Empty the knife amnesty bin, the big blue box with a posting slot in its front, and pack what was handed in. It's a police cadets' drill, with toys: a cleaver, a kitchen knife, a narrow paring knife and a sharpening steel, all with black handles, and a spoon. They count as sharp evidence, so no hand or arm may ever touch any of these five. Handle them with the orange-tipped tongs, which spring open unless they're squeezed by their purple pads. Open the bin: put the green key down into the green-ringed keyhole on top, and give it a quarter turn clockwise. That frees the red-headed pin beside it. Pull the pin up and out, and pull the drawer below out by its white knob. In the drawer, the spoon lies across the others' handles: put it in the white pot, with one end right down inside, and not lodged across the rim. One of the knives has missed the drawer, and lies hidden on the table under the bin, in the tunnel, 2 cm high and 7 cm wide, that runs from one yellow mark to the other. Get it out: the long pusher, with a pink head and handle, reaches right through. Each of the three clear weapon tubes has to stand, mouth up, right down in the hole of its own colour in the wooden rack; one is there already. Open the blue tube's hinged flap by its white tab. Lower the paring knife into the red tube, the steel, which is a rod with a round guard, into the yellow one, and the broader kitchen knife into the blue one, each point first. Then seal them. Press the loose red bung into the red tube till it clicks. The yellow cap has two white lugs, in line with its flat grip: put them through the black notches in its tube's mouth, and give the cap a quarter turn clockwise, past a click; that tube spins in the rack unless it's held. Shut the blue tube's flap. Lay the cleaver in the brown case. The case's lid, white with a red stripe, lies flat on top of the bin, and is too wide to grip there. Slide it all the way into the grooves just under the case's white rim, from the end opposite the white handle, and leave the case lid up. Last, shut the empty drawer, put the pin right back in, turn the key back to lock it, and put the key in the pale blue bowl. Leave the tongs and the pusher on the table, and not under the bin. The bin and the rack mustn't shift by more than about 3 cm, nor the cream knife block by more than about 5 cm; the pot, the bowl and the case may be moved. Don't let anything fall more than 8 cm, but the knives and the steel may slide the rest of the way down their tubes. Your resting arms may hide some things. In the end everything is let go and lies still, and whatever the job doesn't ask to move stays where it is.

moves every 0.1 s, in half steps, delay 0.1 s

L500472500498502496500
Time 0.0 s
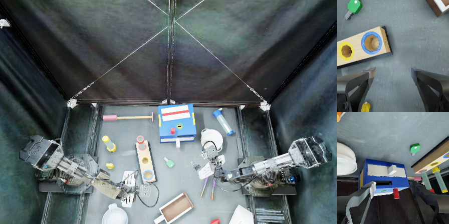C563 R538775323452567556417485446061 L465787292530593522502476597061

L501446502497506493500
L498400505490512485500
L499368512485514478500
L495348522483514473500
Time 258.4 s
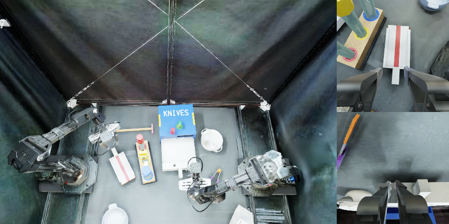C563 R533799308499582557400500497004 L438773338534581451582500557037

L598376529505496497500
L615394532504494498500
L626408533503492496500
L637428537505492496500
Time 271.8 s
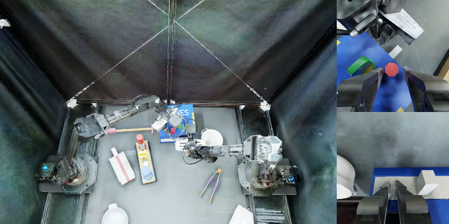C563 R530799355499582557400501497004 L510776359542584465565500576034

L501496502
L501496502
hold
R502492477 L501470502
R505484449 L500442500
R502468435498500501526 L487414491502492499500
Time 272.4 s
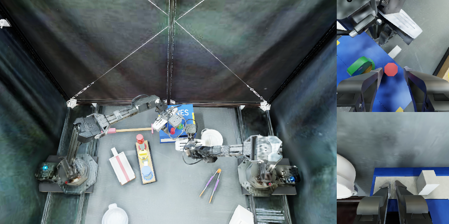C563 R530799354500582557400501498004 L510775359541584464565501576035

R500454425495498503526 L472398482504486498500
R499430452487498502515 L443388459506478499500
R496410478485498501500 L414394439504474503500
R486382507477500502500 L398408420504474503500
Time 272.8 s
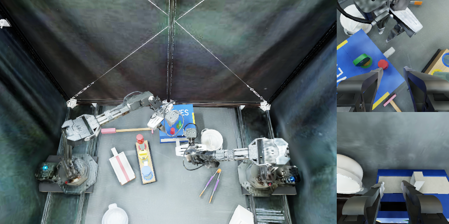C563 R530791346500584554400503496030 L502759355543585469557501582035

R481366529469504504500 L388426414504474503500
R473372550461506503500 L381446413504472505500
R467386560457504503500 L378460412503472505500
R462426565454504502500 L377474410503474505500
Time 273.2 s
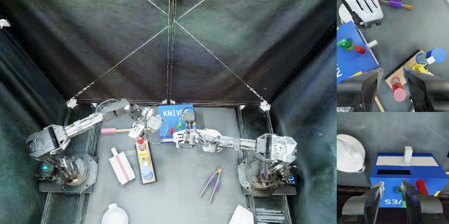C563 R526770353501593538400503495030 L482745341546586478541501591035

R459460564453502500500 L376484411503474505500
R463488548458502500500 L374494412503474507500
R471504536462502500500 L375502413503472507500
R475506518472500502500 L380514415502472508500
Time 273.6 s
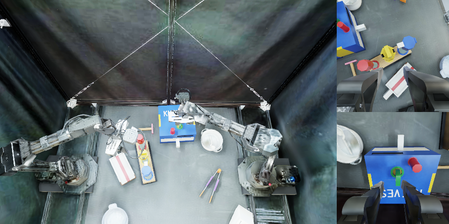C563 R521764365503599513400504497030 L459740324547587488523501597035

R480506505479498503500 L385520422502472510500
R487500495488498503500 L407526440502476510500
R489498490495498503500 L430526456504482509500
R490494489 L458524476506486508500
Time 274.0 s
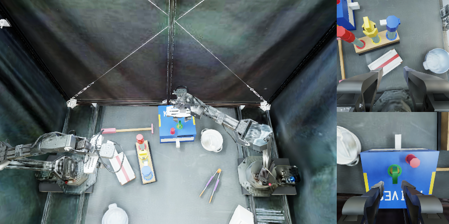C563 R520766368504600502400504497030 L439741310547588496506502600035

R492494488 L475522485506490508500
R491492486 L489518496505496506500
R492492488 L499514503505498506500
R493494490 L504512505503498507500
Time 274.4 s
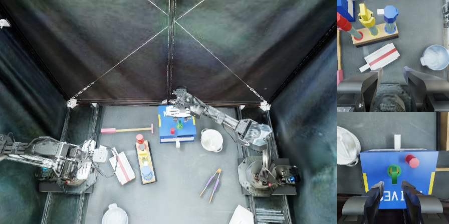C563 R519766368503600502400503497030 L434743306546589499501501600035

R494494492 L506512504503498505500
R497496493 L506512504503498505500
R497496495 L506512504
R498496496 L506510504
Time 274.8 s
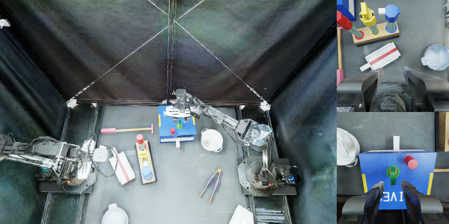C563 R519766367503600501400503497030 L434743307545589500500500600035

R499496498 L505506502
R500496500 L503504501
R503496501
R500496500
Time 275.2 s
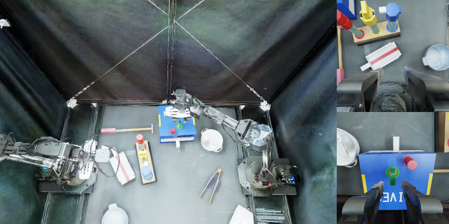C563 R518765367503600501400503496030 L434744307544590501499499600035

hold
R502496499
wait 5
R500514500
R500530500
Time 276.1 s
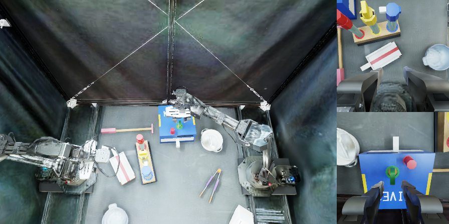C563 R518765367502600502400502496030 L434744307544590501499499600035

R502526499
R502528499
R502528499
R502528499
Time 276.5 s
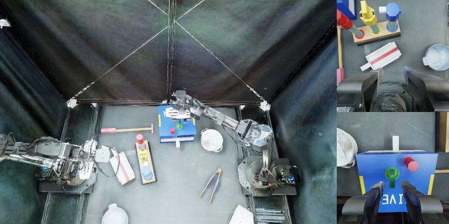C563 R518769367502600502400502496030 L434744307544590501499499600035

R502524499
R502524499
R502526499
R503526501
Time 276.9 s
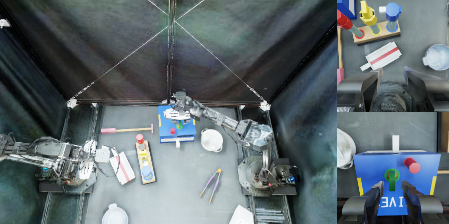C563 R518771367501600502400501496030 L434744307544590501499499600035

R503526501
R503522501
R502518499
R504516498
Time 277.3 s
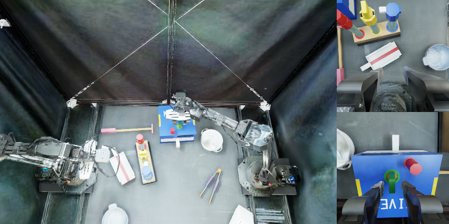C563 R518773367501600502400501496030 L434744307544590501499499600035

R504516498
R502514499
R503512501
R502510499
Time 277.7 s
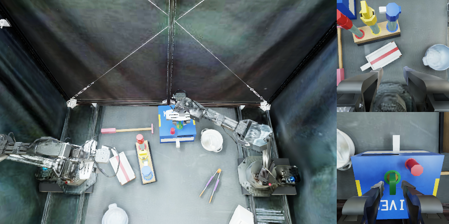C563 R518774367501600502400501496030 L434744307544590501499499600035

R502504499
hold
hold
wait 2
R500500500500500500471
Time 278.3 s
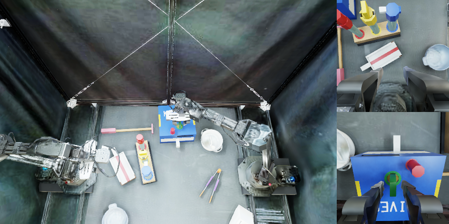C563 R519775367502600502400502496030 L434744307544590501499499600035

R499500498500500500471
R500500500500500500484
R501500502500500500491
R500500500500500500491
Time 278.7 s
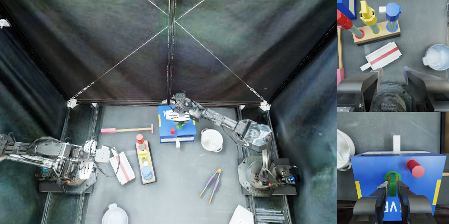C563 R519775367502600502400502496011 L434744307544590501499499600035

R500500500500500500491
R500500500500492500491
R500500500500482500491
R500502500500470500491
R500502500500462500491
R500502500500458500491
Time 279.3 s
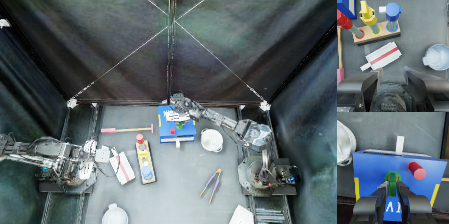C563 R519775367502600502401502485011 L434744307544590501499499600035

R500502500500458500491
R500502500500458500491
R498502501500456500491
R498502501500456500491
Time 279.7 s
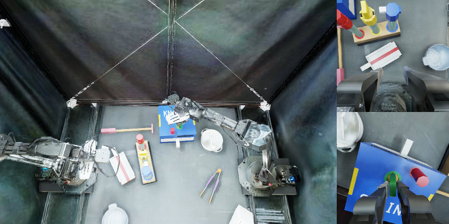C563 R519775366501600503411502455011 L434744307544590501499499600035

R498500501500458500491
R498500501500458500491
R498502501500456500491
R498502501500456500491
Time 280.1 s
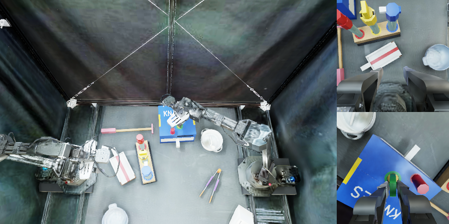C563 R519775366500600503427502432010 L434744307544590501499499600035

R498502501500458500491
R498502501500458500491
R498500501500456500491
R498502501500456500491
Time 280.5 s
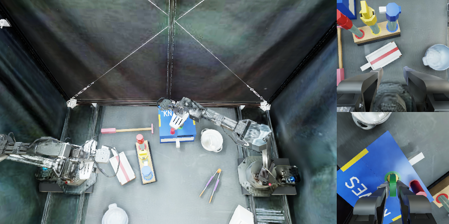C563 R519775366499600503449502414010 L434744307544590501499499600035

R501502502500458500491
R501502502500458500491
R498500501500458500491
R498500501500458500491
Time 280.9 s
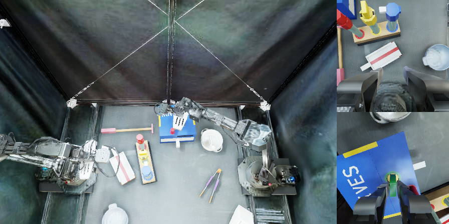C563 R520775366498600503476503403010 L434744307544590501499499600035

R500502500500458500491
R500502500500460500491
R499500503500464500491
R501502502499474498491
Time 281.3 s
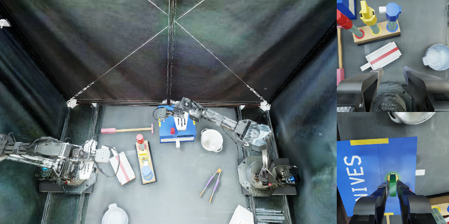C563 R520775366497600503503503400011 L434744307544590501499499600035

R500502500499482498491
R498502501499490498491
hold
hold
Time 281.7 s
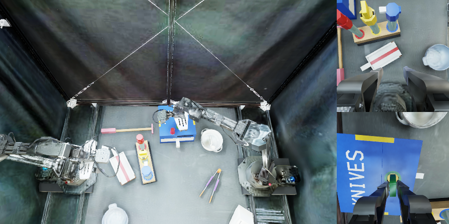C563 R520775366497600503513503401011 L434744307544590501499499600035

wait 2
R500498500500506500491
R500492500500516500491
R500470500500514500491
R501448502498508501491
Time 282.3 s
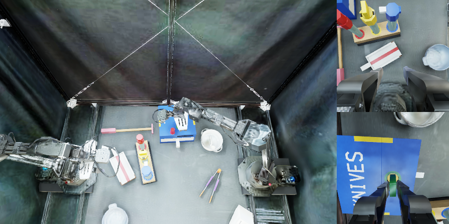C563 R520774366498600503509503400011 L434744307544590501499499600035

R502434499
R501424497
R505422473499500512491
R509420454498496519491
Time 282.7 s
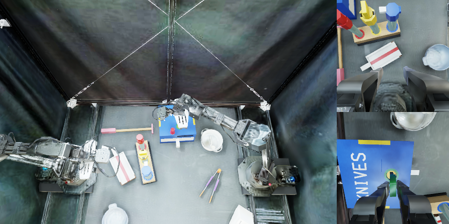C563 R521767365500600501508501400010 L434744307544590501499499600035

R502420411496492529491
R492426375493488532491
R472440352491486533491
R460450346490488531491
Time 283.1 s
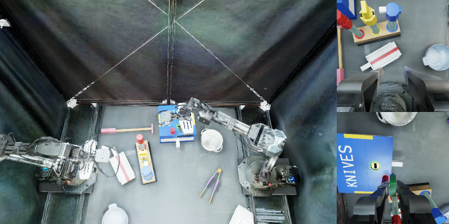C563 R521756350486599497513499401010 L434744307544590501499499600035

R450460349491490528491
R442468350493490528491
R435474354493490528491
R430480356492490526491
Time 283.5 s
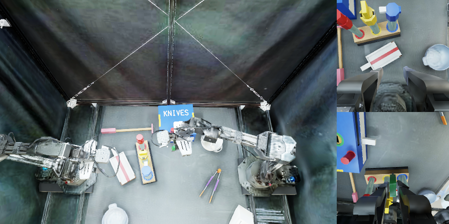C563 R511752324472596492520497402010 L434744307544590501499499600035

R425486361492490526491
R419494361491490524491
R408502367490492525491
R402506369490492525491
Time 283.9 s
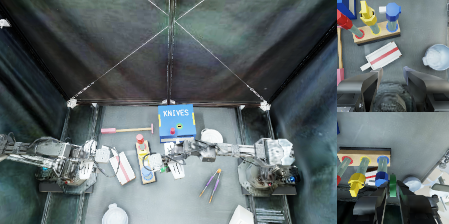C563 R498752299461591486527497404010 L434744307544590501499499600035

R399510375491492527491
R397514376492492526491
R392520381491492527491
R390526386491490527491
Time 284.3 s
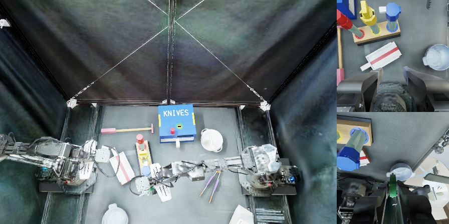C563 R481757277450585480533497406010 L434744307544590501499499600035

R388534396491490527491
R386542404489490528491
R386550419490490529491
R390556431488492530491
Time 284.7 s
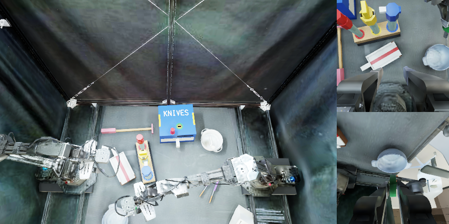C563 R463769260442577473540498408010 L434744307544590501499499600035

R405550454489492528491
R421544469489494523491
R440520486492496520491
R455506495493500517491
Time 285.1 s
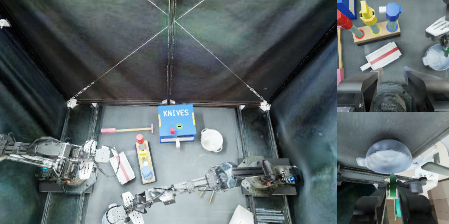C563 R449783252435568466546499411010 L434744307544590501499499600035

R470486501494502512491
R480472505495502509491
R486464507495502509491
R486464507496502506491
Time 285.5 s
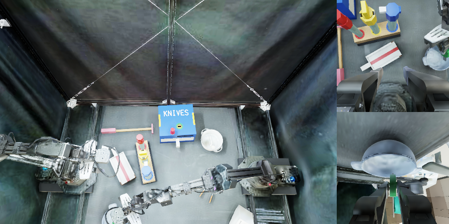C563 R446787251434566465547500412010 L434744307544590501499499600035

R486466509496502506491
R487468510496504506491
R489474510496504506491
R491474504
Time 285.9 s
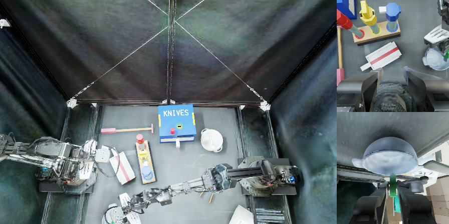C563 R445786251432565464546499411010 L434744307544590501499499600035

R496478500
R498480496
R500484496
R500484496
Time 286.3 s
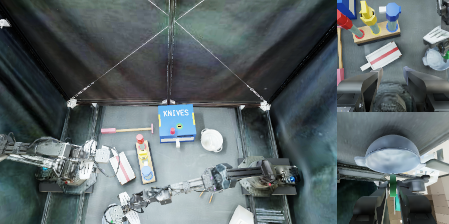C563 R444785252432564465546499411010 L434744307544590501499499600035

R500484496
R499490498
R502494499
hold
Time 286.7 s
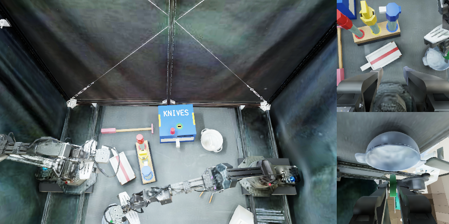C563 R444783252431563464545500411010 L434744307544590501499499600035

hold
R502508499
R503508501
R501506502
R502506499
R501506502
R502506499
R502506499
R502506499
R501504502
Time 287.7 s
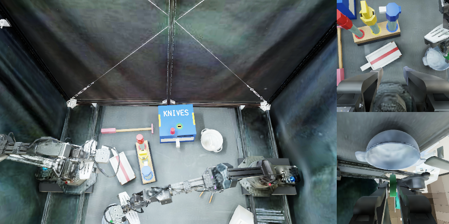C563 R444782252431563464545499411010 L434744307544590501499499600035

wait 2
R500520500
R499536498
R499548498
R498562501
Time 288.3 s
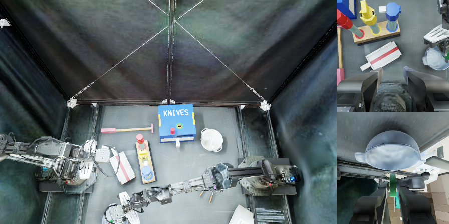C563 R443783252430562464545500411010 L434744307544590501499499600035

R501560502
R503558501
R503554501
R503556501
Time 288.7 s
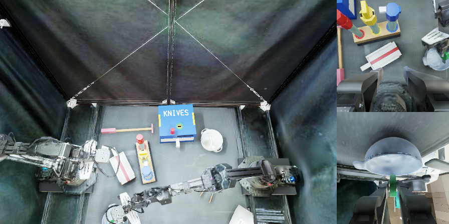C563 R443788252430561464545500411010 L434744307544590501499499600035

R503552501
R503548501
R503546501
R503546501
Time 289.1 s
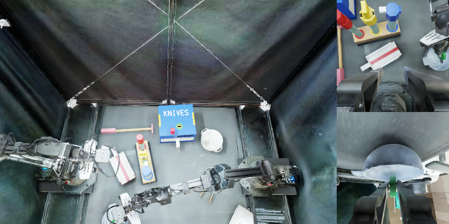C563 R443792252430561464545500411010 L434744307544590501499499600035

R503548501
R503548501
R503540501
R504534500
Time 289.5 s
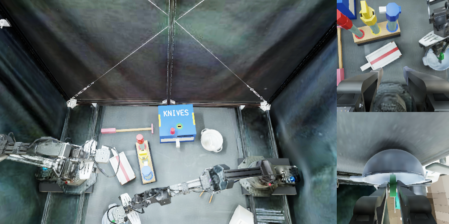C563 R443795252430561464545500411010 L434744307543590501499499600035

R503530501
R503530501
R503530501
R503528501
R503520501
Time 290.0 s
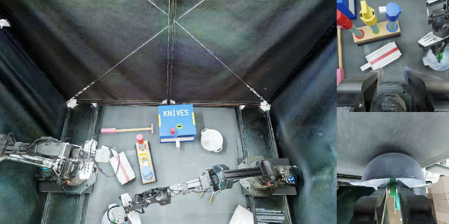C563 R443797252430562464545499411010 L434744307543590501499499600035

R502512499
R502506499
hold
hold
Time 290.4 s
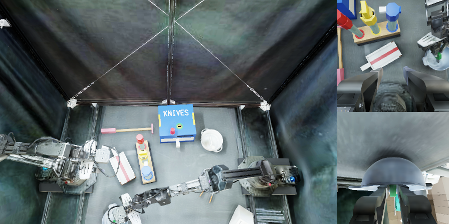C563 R443798252431562464545499411010 L434744307543590501499499600035

hold
R502502499500498500517
R500500500500498500517
R500500500500500500513
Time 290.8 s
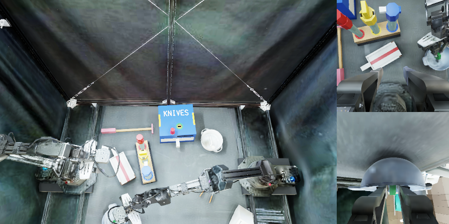C563 R443799252431562464546500411019 L434744307543590501499499600035

hold
hold
hold
hold
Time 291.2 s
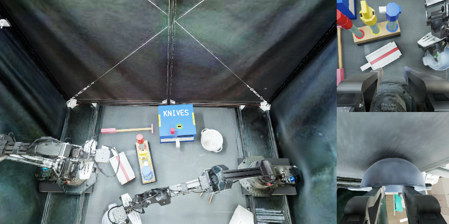C563 R444799252431562464546500411026 L434744307543590501499499600035

R500472500
R500446500
R504414505
R505382506500502504500
R530380517500504504500
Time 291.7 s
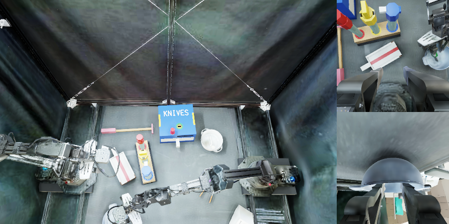C563 R445796252433565465545498411026 L434744307543590501499499600035

R559404525501506502500
R590420541501512497500
R613426552502514495500
R627424557503514492500
